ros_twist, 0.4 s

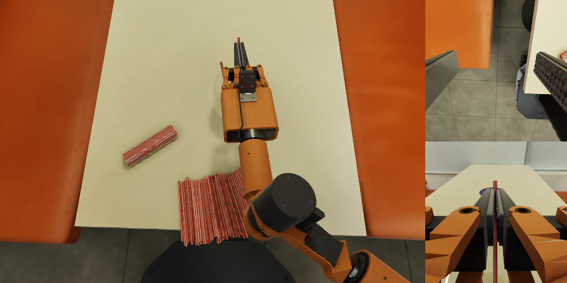R 586 -31 161, 97 10 -21, 10 -100 -1, 2. L 458 406 225, 0 3 -100, 2 -100 -3, 73. Camera 229 -11 639, 34 5 -94, 4 -100 -3

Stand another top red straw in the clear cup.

right_twist: {linear: {x: -0.026, y: -0.013, z: -0.083}, angular: {x: 0.02, y: -0.32, z: -0.02}}
right_gripper: {position: 0.001}
left_twist: {linear: {x: 0.000, y: 0.000, z: 0.000}, angular: {x: 0.00, y: 0.00, z: 0.00}}
left_gripper: {position: 0.073}
